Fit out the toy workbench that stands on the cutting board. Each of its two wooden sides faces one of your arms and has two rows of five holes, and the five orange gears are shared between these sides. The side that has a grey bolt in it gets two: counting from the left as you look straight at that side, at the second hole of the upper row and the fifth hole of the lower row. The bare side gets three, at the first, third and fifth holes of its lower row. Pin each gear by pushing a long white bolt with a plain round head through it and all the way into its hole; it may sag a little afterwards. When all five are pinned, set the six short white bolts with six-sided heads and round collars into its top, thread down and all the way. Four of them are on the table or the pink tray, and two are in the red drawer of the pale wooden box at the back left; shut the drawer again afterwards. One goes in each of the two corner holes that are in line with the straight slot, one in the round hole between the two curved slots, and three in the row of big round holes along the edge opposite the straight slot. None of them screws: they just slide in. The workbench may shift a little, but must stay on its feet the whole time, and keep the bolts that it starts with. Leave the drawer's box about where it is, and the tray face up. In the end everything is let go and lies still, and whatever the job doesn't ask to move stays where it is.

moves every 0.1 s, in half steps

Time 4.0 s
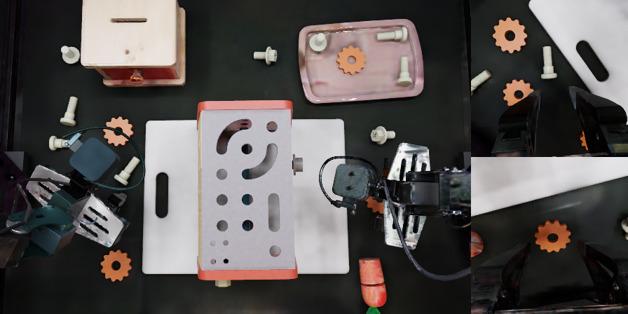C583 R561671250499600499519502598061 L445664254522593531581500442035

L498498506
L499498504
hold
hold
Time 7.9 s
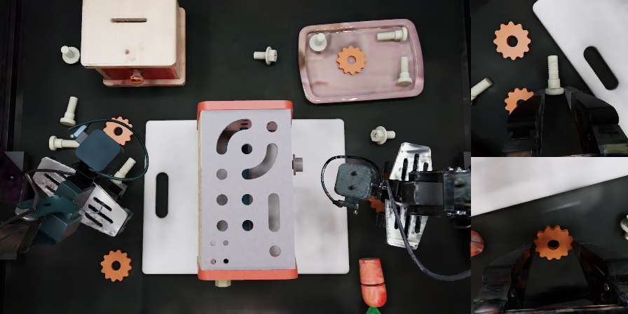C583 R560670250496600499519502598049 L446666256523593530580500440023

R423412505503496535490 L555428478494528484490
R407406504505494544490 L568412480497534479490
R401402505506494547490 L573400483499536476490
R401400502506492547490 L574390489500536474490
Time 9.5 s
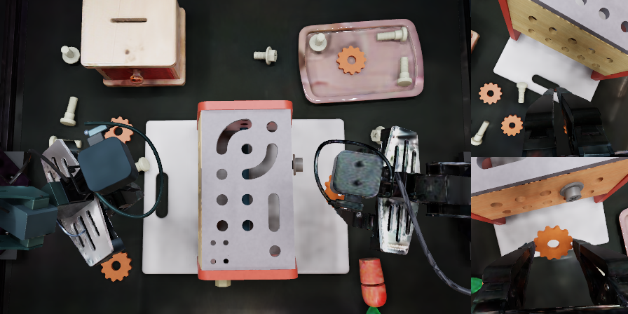C583 R535644253454589503514504599049 L463638252550585515546489412000

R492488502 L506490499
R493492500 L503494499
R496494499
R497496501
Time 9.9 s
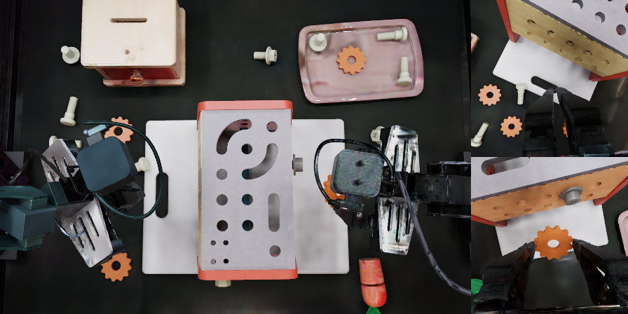C583 R534643253453588503514504599049 L464637251551585515546488412000

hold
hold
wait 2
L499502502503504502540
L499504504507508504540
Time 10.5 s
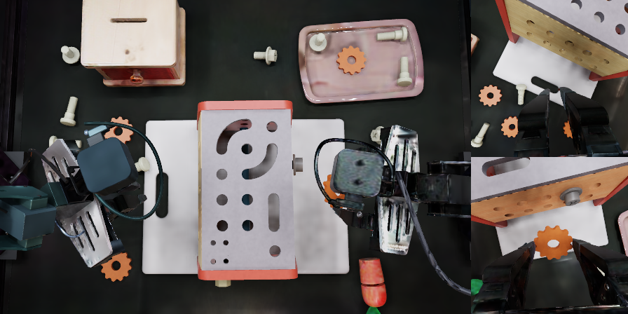C583 R534643253453588503514505599049 L464637251551584515545489411019

L500508507513518509533
L498510511517526514514
L496512514520530518500
L495514516519530519500
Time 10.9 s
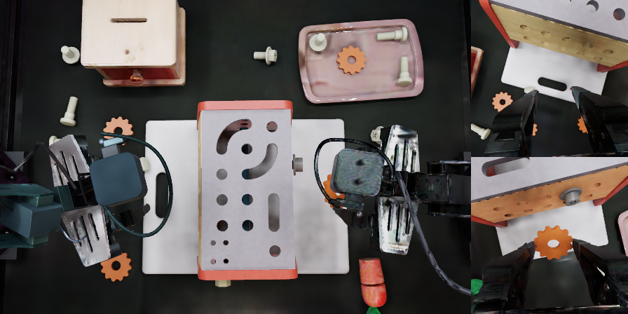C583 R534643253453588503515505599049 L464638253548586516528502404042

L496516514519532519500
L496516514519534519500
L496514514517534518500
L496512514517532518500
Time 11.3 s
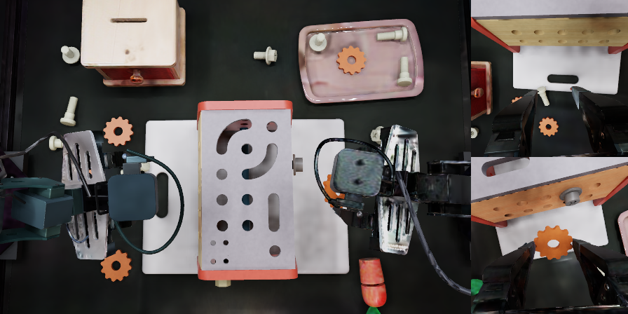C583 R534643253453588503515505599049 L463640255542589516505515401043

L496514514516532520500
L497514512514534519500
L495514511514534519500
L497512512512534518500
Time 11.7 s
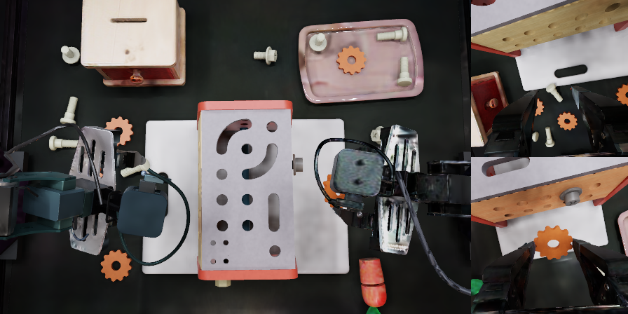C583 R534643253453588503514505599049 L463642257536592516479525405043

L495512511511534519500
L495512511511534519500
L495514511511534519500
L495514508510536518500
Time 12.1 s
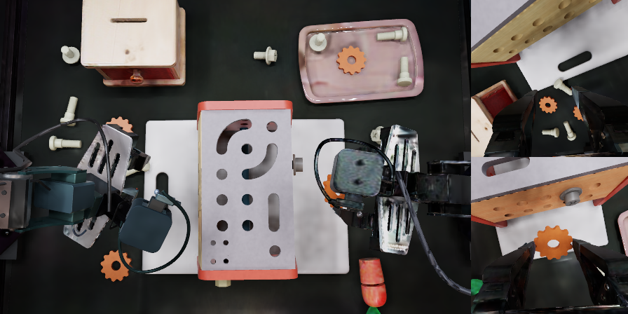C583 R534643253453588503514505599049 L463643259530594516454529416043

L495514511508536517500
L495512511508534517500
L493512510507534519500
L495512508507536519500
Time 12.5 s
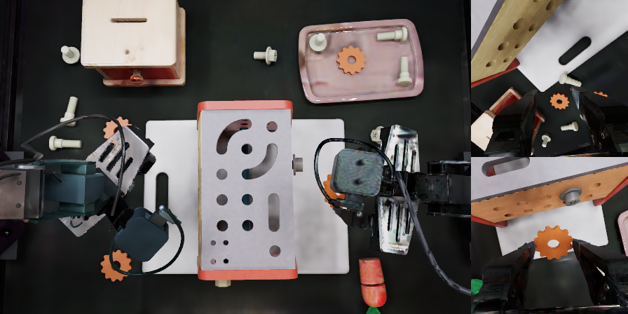C583 R534643253453588503514505599049 L462645261524596515432527432043

L496512507505536518500
L496512507505536518500
L496510507504536517500
L493512507502536518500
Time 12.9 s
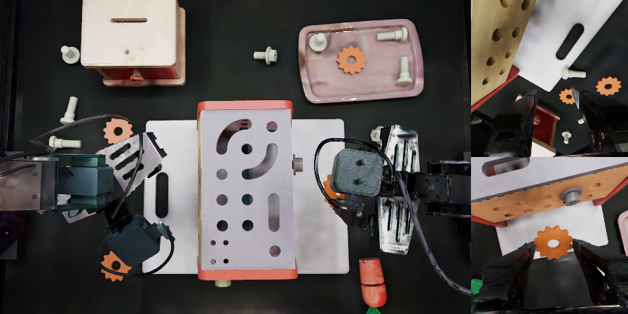C583 R534643253453588503514505599049 L462646262518597513415522453043

L493512507501536517500
L494514506501536517500
L496512507501536517500
L494512506501538517500
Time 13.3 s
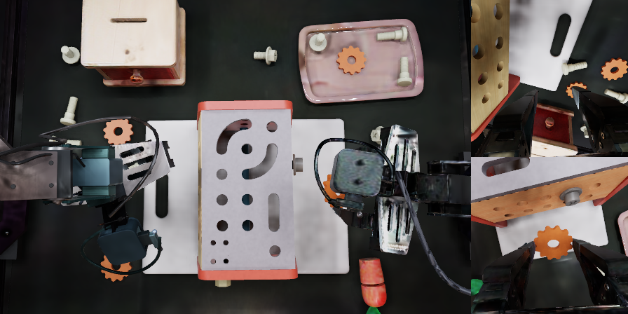C583 R534643253453588503514505599049 L462648263512599511404514477043

L492512505499538516500
L493512503497538515500
L495510504497538515500
L495510504497536515500
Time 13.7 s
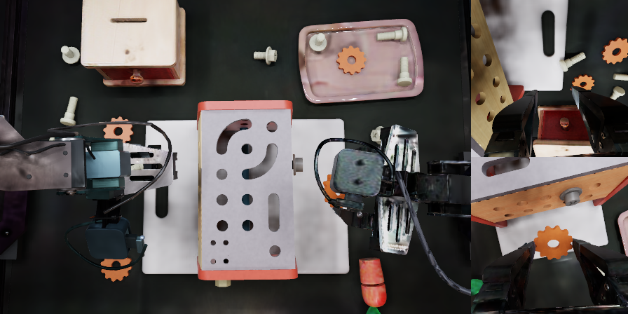C583 R534643253453588503514505599049 L462649264507599509400507501043

L492512505496536514500
L493512503495538516500
L491512503495538516500
L492510502493538515500
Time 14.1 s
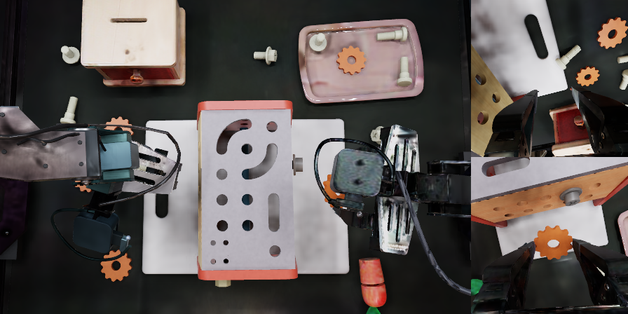C583 R534643253453588503514505599049 L462651265501600506405499530043

L492510502493538515500
L492510502491538513500
L490512501491538513500
L491512499492538512500
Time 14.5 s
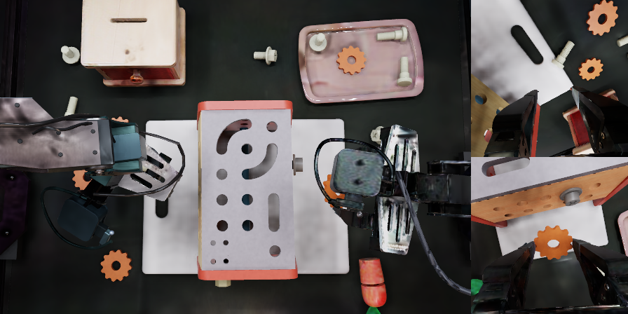C583 R534643253453588503514505599049 L462652265495600503416494554043

L491510499491538511500
L493508500490538512500
L490510501490538512500
L489510498488538511500
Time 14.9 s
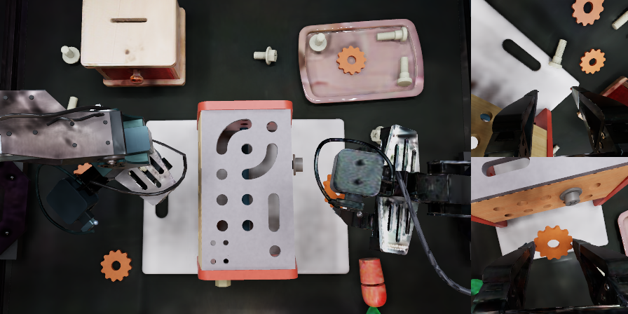C583 R534643253453588503514505599049 L462653265491600501434493575043

L489510498488538511500
L490510501486538510500
L491510499486538510500
L488510500486536510500
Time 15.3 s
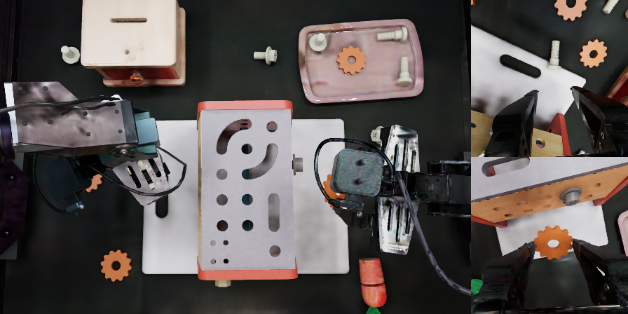C583 R534643253453588503514505599049 L462655265486599497456497590043

L489516495488526507500
L488520497491516506500
L489522495494510506500
L486520496494508506500
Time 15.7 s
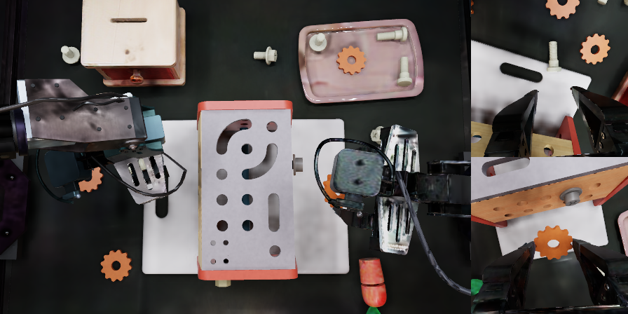C583 R534643253453588503514505599049 L462657265484599495466499594043

L484520495497504505500
L483522496497500505500
L480524494497500505500
L482518495497500505500
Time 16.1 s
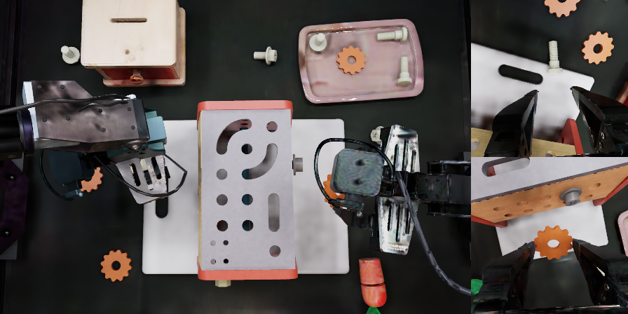C583 R534643253453588503514505599049 L463660265484599495469500595043

L482512495498498506500
L482510495498498506500
L482508495498498506500
L484508495498498506500
L482508495498498506500
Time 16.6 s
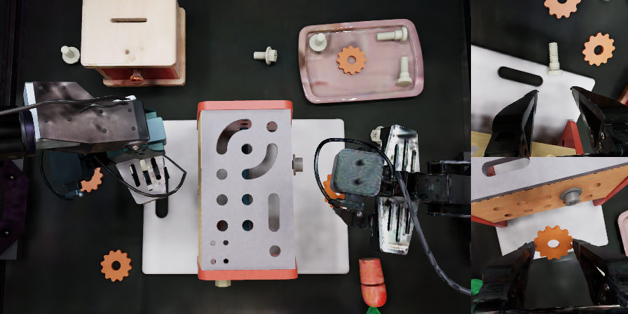C583 R534643253453588503514505599049 L462661265484599494469500595043

L486506496
L492502497
L496502499
L497500498
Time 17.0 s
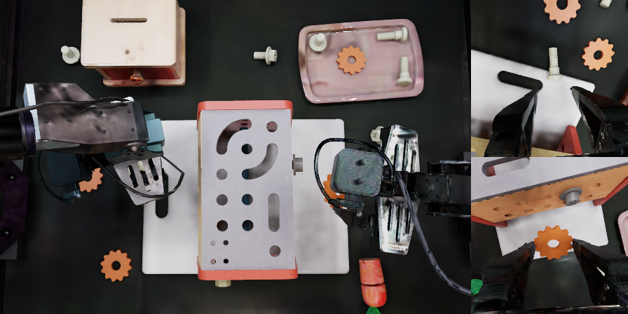C583 R534643253453588503514505599049 L460661265482598494468500595043

hold
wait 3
L499502502
L498506503
L497518505
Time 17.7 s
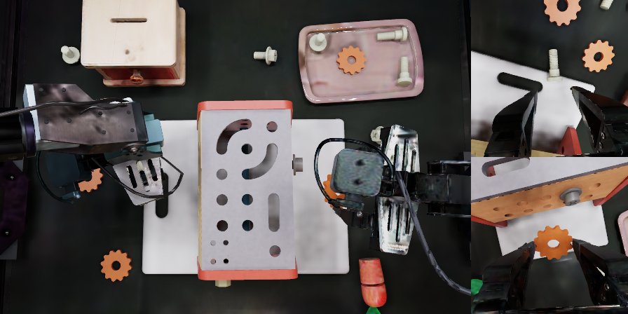C583 R534643253453588503514505599049 L460662265482598494468500595043

L497524508
L497522508
L498518503
L499518502
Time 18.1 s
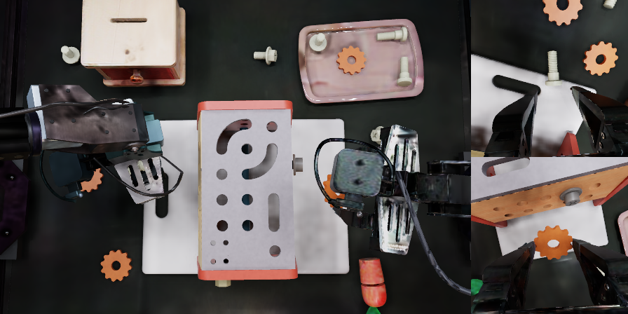C583 R534643253453588503514505599049 L459665265482598494467500595043

L499520502
L499520502
L497514501
L499512502
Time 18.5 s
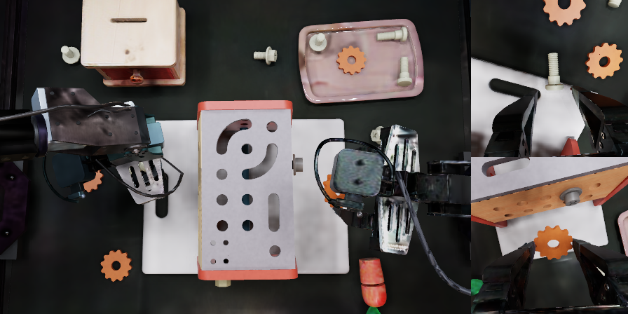C583 R534643253453588503514505599049 L459668265482598494467500595043

L497514501
L499510502
L501506503
hold
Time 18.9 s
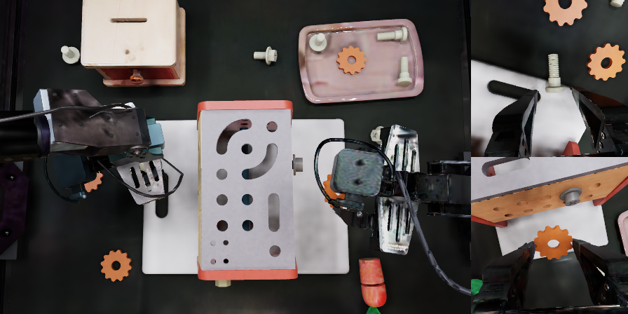C583 R534643253453588503514505599049 L459669265482598494467500595043

hold
L501502503498500499460
L499502502498502499460
L499502502498500499470
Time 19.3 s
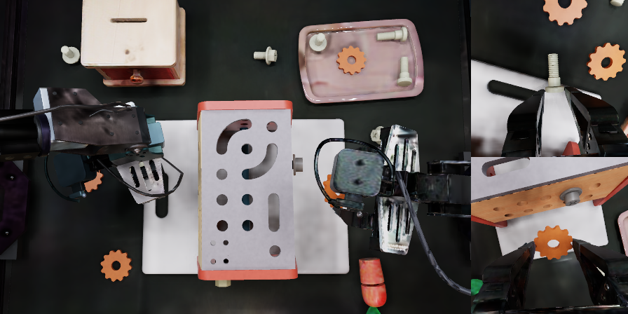C583 R534643253453588503514505599049 L459669265482598493468501595023

L499500502500500500478
L499500502500500500478
L499500502500500500478
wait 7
R496488499501498506490 L502490501
R493474500502498511490 L503480502
R481450500504498524490 L506464502501496498490
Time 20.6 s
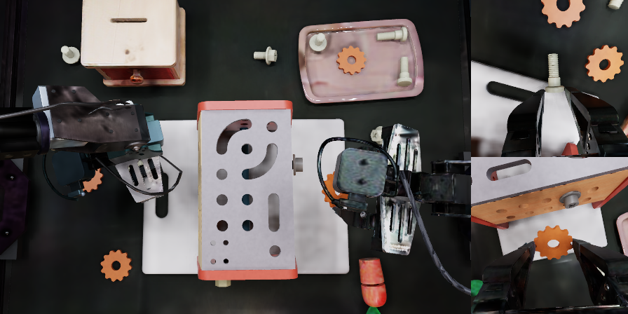C583 R533641253449586503514505599049 L458669265481598493467501594023

R472430499504496534490 L513448499503490495490
R456428495504494541490 L520450499508478491490
R444432495506494542490 L521456497510470488490
R457454493505494529490 L519468496508478488490
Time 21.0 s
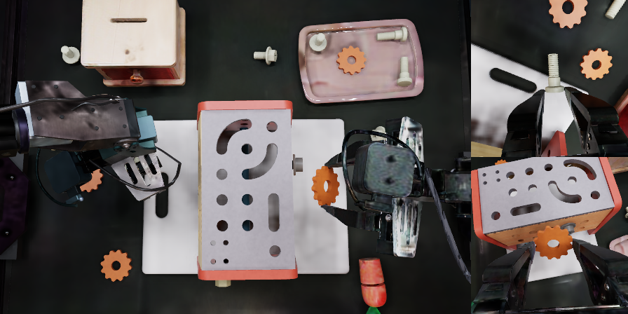C583 R525629254432573505512504599049 L459663266485599494454498589023

R451460492503494528490 L520474491508478488490
R436458489504494534490 L518476490508472488490
R443466489502494530490 L515480488507478490490
R438470486504494531490 L512480489505478489490
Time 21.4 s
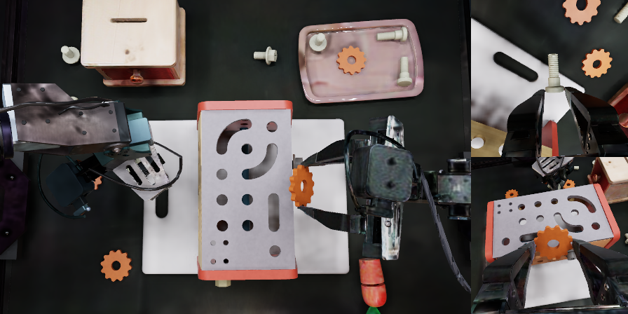C583 R516623254420560505509504600049 L461660266491599497441497580023

R427470488503494535490 L512480489505472489490
R438474489503494528490 L512482489504476491490
R435478486504494531490 L513480487503474488490
R426480485505494537490 L515478488504470486490
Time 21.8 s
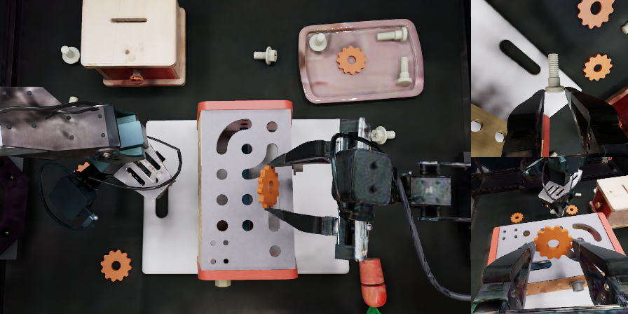C583 R505620253410544504506503600049 L461658266496600498427499568023

R442484483502494530490 L514480490503478488490
R444484483503494533490 L513480487503476488490
R437484480504494538490 L513476487503468485490
R438486479503494543490 L514472485502462482490
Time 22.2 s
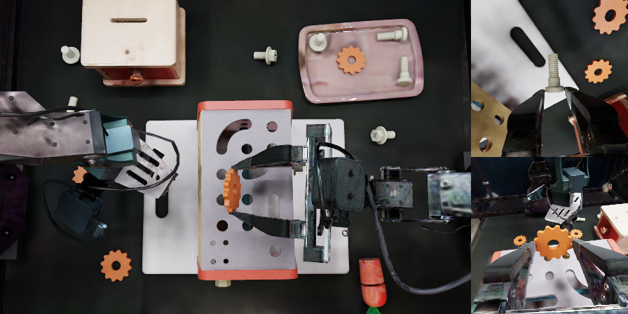C583 R494619252403525503503501600049 L463655265503600500415503553023

R446488477503492543490 L517472485500462481490
R465488480503494535490 L515474484499462483490
R478488483501494527490 L515474484498462482490
R491490485500496514490 L514472483498462482490
